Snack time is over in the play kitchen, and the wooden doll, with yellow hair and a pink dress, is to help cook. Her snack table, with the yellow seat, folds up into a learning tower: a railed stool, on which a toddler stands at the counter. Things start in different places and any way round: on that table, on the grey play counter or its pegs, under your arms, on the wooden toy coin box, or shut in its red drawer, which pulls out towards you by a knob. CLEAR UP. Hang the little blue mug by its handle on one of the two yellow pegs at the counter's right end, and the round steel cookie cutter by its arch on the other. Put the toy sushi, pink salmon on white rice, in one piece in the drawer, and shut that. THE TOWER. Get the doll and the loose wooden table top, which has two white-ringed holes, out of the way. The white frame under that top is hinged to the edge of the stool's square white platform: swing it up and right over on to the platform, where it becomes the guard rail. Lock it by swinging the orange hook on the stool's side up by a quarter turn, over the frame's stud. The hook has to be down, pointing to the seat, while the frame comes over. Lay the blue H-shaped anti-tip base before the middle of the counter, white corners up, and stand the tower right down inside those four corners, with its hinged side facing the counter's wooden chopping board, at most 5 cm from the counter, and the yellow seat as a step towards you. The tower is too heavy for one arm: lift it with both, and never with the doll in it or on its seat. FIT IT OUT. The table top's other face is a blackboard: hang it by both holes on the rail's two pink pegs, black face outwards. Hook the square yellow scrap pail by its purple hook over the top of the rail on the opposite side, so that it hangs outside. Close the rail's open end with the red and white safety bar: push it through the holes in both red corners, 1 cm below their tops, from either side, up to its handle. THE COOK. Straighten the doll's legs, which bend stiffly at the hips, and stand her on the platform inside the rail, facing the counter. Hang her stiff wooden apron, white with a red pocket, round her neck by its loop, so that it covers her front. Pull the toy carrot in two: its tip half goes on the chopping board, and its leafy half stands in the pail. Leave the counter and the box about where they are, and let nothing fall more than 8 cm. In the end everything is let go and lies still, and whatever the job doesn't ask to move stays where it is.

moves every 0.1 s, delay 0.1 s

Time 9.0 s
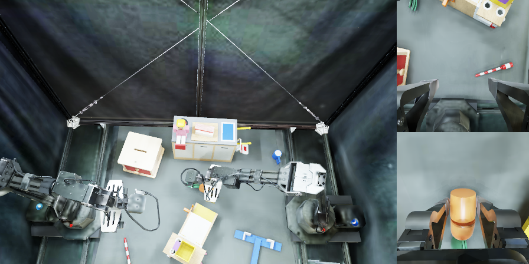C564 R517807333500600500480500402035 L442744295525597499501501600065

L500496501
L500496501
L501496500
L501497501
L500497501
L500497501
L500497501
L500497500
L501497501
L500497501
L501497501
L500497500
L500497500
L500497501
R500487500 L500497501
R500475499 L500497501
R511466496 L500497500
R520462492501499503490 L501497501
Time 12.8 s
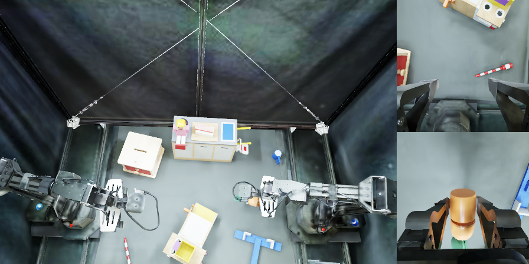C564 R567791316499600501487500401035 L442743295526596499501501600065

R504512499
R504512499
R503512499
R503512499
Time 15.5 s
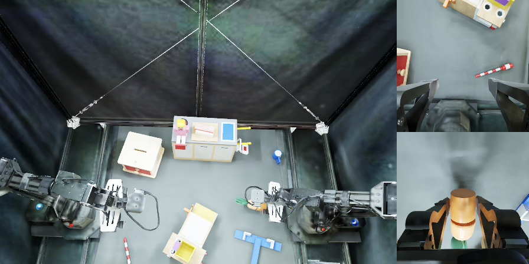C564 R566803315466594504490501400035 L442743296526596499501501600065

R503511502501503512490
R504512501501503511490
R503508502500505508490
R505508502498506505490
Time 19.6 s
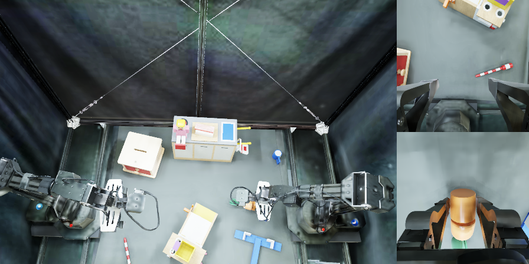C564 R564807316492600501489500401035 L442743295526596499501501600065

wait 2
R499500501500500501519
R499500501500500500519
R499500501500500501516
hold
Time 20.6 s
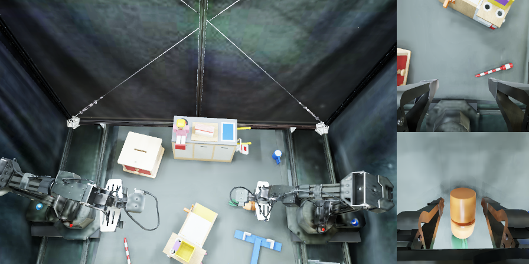C564 R563807316491600501490500401052 L442743295526596499501501600065

R501471500
R499466492501493499500
R497468484501486499500
R495478475501480499500
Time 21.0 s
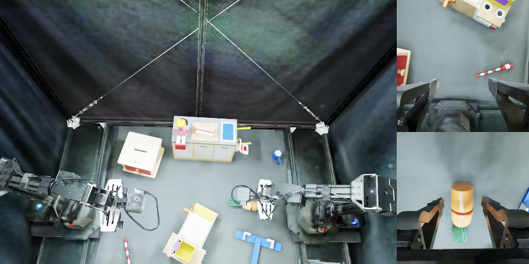C564 R564800316492600500491500400052 L442743295526596499501501600065

R494486472501477500500
R494492471501477500500
R494493471501477499500
R494493471501477499500
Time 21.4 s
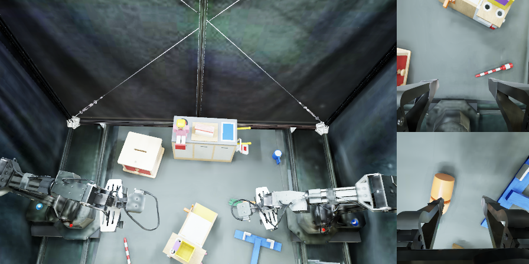C564 R563795307493600499516501401052 L442743295526596499501501600065

R495493471501477499500
R495495471501477499500
R495496470501477499500
R495496470501477499500
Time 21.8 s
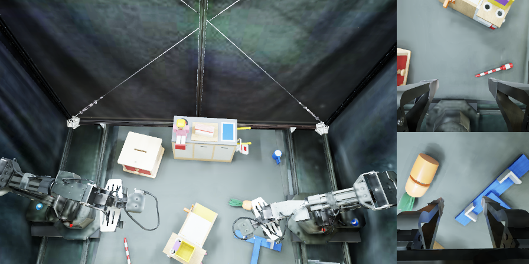C564 R562793297494600499542501409052 L442743295526596499501501600065

R495496471501477499500
R495497470501477499500
R495497470501477499500
R495498470501477499500
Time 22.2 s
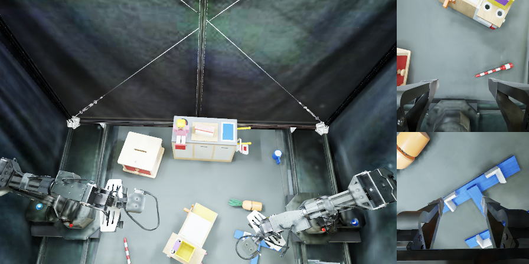C564 R560792286496600498568501427052 L442743295526596499501501600065

R495498470501477499500
R495498470501477499500
R496498470501476499500
R496502470501477499500
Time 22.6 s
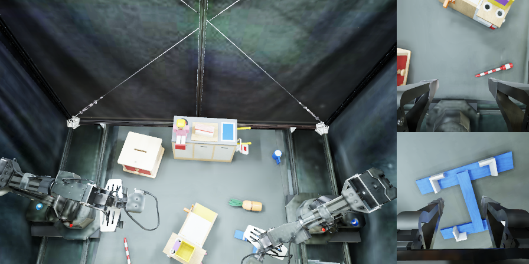C564 R559792278498600499584501446052 L442743295526596499501501600065

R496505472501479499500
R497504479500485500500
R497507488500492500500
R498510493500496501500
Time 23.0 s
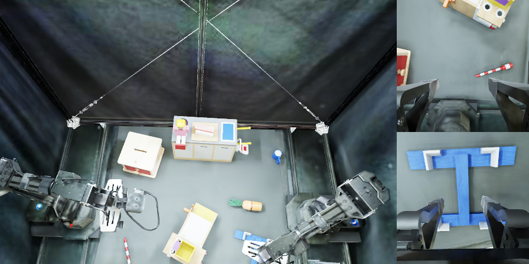C564 R558793269500600500595500468052 L442743295526596499501501600065

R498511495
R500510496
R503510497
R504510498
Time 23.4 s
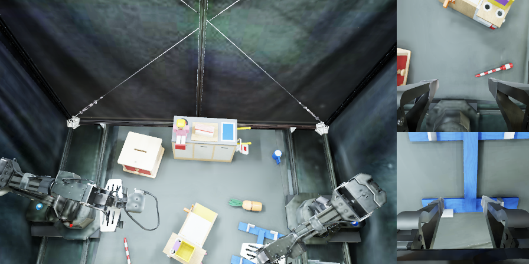C564 R556797268499600499596501471052 L442743295526596499501501600065

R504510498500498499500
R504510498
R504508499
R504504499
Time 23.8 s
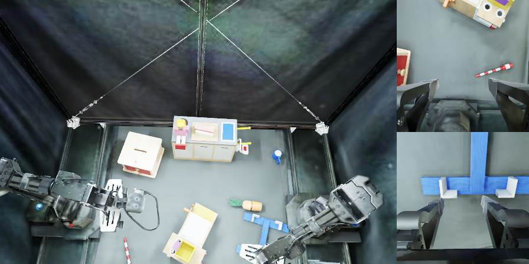C564 R556800267499600499596500472052 L442743295526596499501501600065

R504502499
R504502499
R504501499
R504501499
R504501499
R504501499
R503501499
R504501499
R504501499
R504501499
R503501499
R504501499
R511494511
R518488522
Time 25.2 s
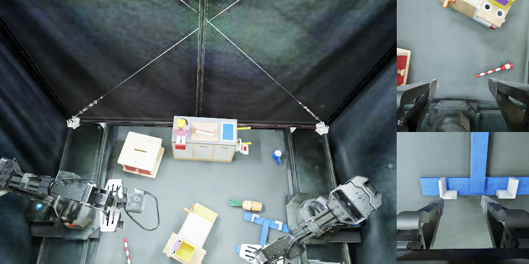C564 R557801268500600499596500472052 L442743295526596499501501600065

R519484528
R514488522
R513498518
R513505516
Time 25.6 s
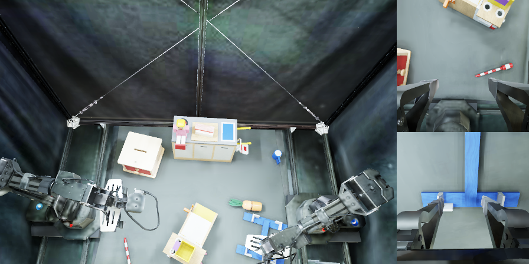C564 R561796275499600499596500472052 L442743295526596499501501600065

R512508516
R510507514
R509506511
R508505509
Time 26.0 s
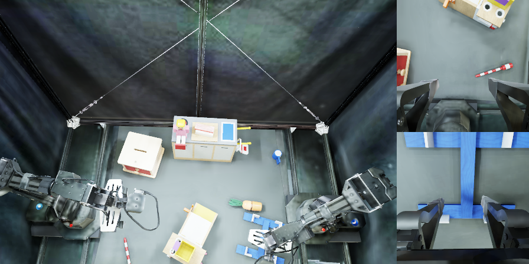C564 R565798280500600499596500473052 L442743295526596499501501600065

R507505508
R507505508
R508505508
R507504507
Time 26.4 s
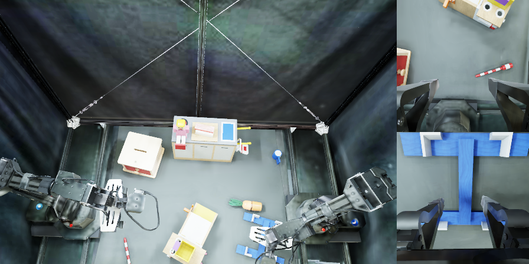C564 R566800283500600499596500473052 L442743295526596499501501600065

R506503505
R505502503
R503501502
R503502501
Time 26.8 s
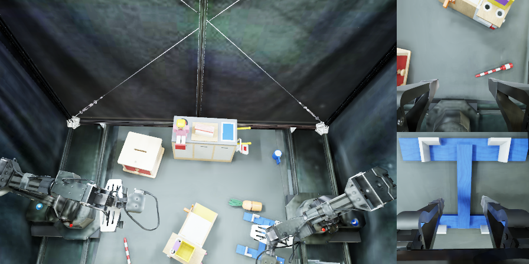C564 R567800284499600499596500473052 L442743295526596499501501600065

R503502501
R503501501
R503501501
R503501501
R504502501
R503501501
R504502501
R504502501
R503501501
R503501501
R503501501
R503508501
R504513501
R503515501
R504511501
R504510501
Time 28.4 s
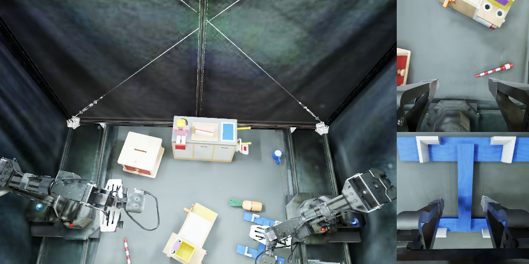C564 R567803284499600499596501473052 L442743295526596499501501600065

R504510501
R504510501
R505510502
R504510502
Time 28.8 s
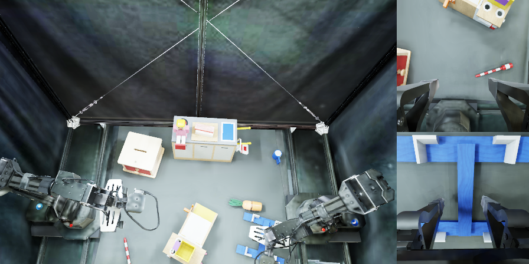C564 R567806284499600499596501473052 L442743295526596499501501600065

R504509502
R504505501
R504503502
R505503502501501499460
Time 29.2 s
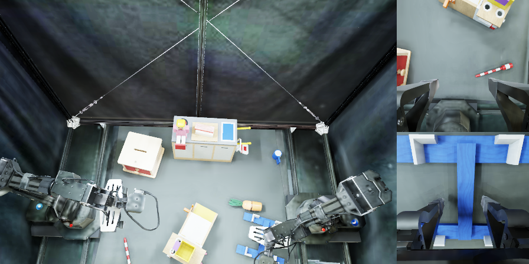C564 R567808284499600499596501473052 L442743295526596499501501600065

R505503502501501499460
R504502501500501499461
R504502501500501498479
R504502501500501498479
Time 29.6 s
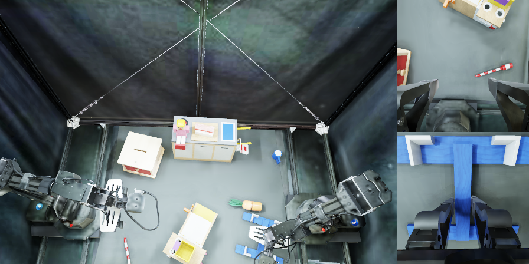C564 R567808284499600499596501473021 L442743295526596499501501600065

R505502501501501498479
R504502501
R503501501
R503501501
R503501501
R503501501
R503501501
R503501501
R504502501
R503501501
R503501501
R503501501
R503501501
R503501501
R503489501
R503477501
R495468507501501499490
R487464514501501499490
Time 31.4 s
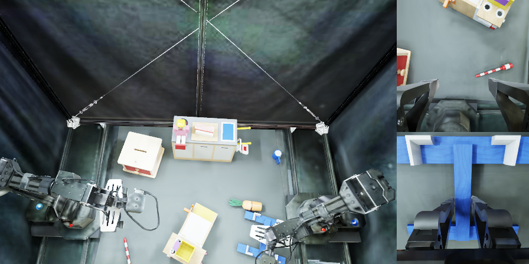C564 R568804285501600500596499472022 L442743295526596499501501600065

R482468524502502497490
R481474530502503496490
R479476533502503496490
R486485523502502497490
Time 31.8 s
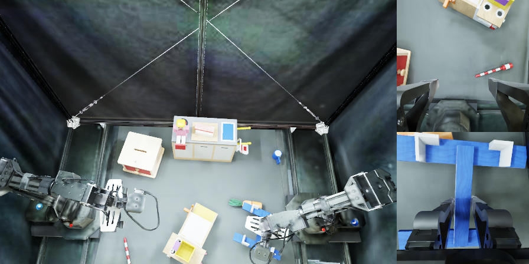C564 R563794292505600502595495469022 L442743295526596499501501600065

R486487522501501497490
R482485524501500497490
R479481531500502497490
R485486522
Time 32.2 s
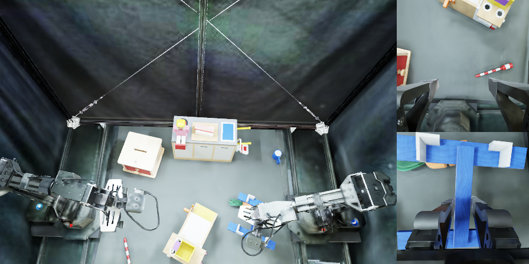C564 R557789301510599503594492468022 L442743295526596499501501600065

R481488519
R474487518499499501490
R468485524
R466487525499500503490
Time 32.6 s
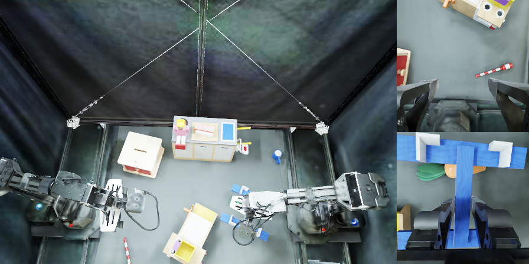C564 R550785308511599502594490467022 L442743295526596499501501600065

R464489524498499503490
R463489523498498504490
R476491515499499503490
R477491517499499504490
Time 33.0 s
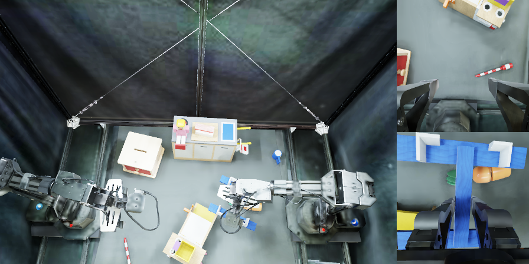C564 R539783317509600501594492468022 L442743295526596499501501600065

R473490521499498504490
R468490527499499505490
R478492519499500504490
R478493520499499504490
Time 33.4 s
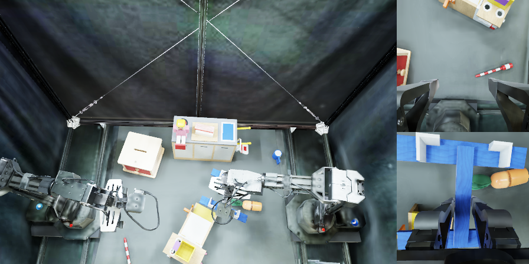C564 R530781324506600500595495470022 L442743295526596499501501600065

R474495523499496504490
R470495529499496504490
R468500528500494504490
R466505524500491503490
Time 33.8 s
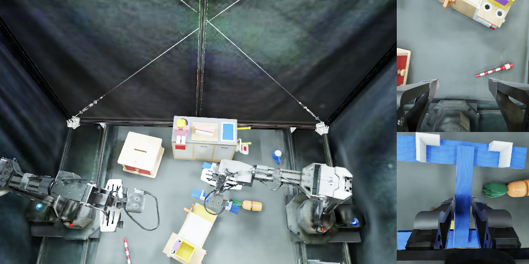C564 R522781332503600499597497474022 L442743295526596499501501600065

R465509520500489503490
R468513516500489502490
R473513512500491502490
R477511511500493503490
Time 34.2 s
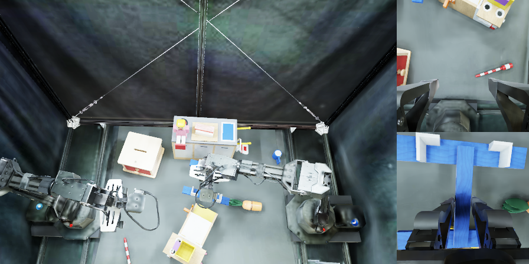C564 R512787337503600498599497486022 L442743295526596499501501600065

R481508509501493503490
R486502506501495503490
R491501503500498503490
R494501503
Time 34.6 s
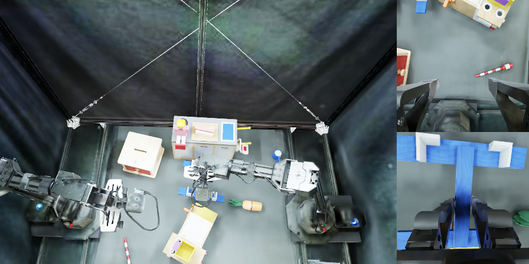C564 R506793340503600498600497494022 L442743295526596499501501600065

R496501502
R497501502
R498502501
R499502501501499501490
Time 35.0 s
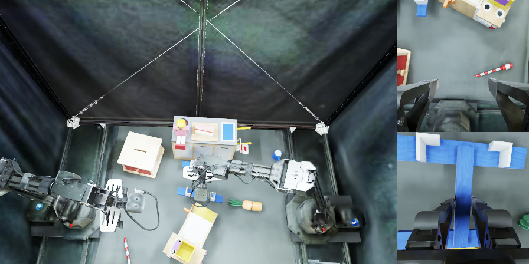C564 R505796340501600498600499494022 L442743295526596499501501600065

R499502501
R500500500
R500496500
R500495500
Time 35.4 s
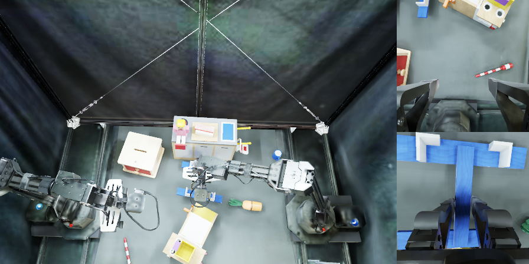C564 R505798341501600499600498494022 L442743295526596499501501600065

R500494500
R500494500
R500494500
R500494501
R500494501
R500494500
R500494500
R500494500
R500494500
R500494500
R500494500
R499494500
R499494500
R500494500
R499495501
R499495500
R499495500
R499501500505498500490
R498505500509497499490
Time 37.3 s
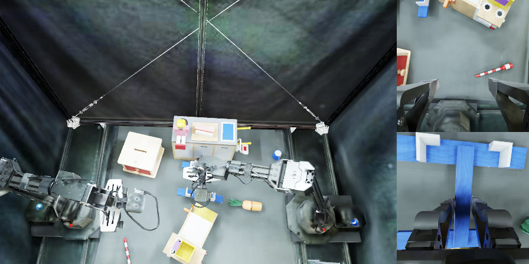C564 R505798341502600499600498495022 L442743295526596499501501600065

R497508498510496498490
R497505495506497499490
R499508496505498498490
R500510498506498497490
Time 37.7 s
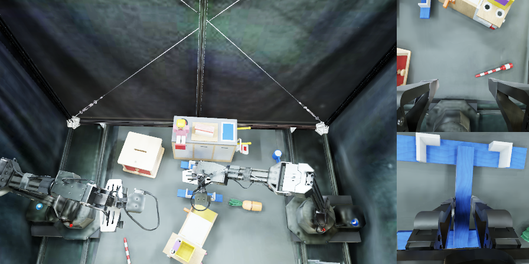C564 R505800341502600509600498499022 L442743295526596499501501600065

R499511498507498497490
R499512496507497497490
R500511496506498498490
R500508496504498498490
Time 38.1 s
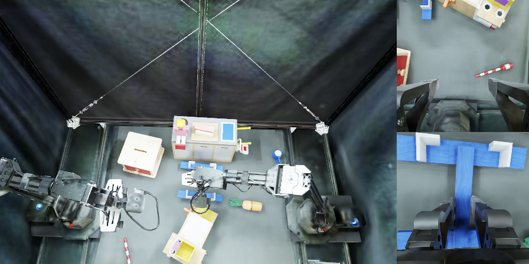C564 R504802342505598517600495501022 L442743295526596499501501600065

R500505497
R500504497
R500503497
R500503497
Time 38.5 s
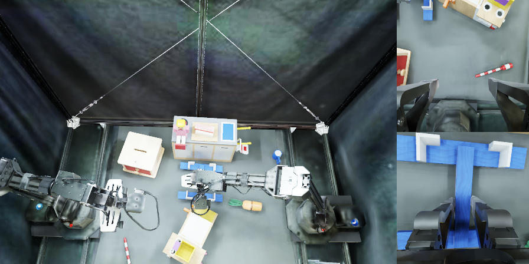C564 R504803341505598519600495502022 L442743295526596499501501600065

R500503497
R500503497
R500503497
R500503497
R500501498
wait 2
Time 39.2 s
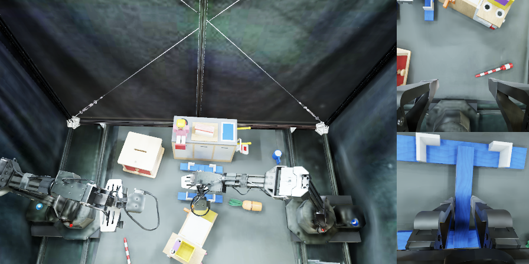C564 R504804341505598519600494502022 L442743295526596499501501600065

hold
R500500500500500500517
R500501500500500500517
R500501500500500500514
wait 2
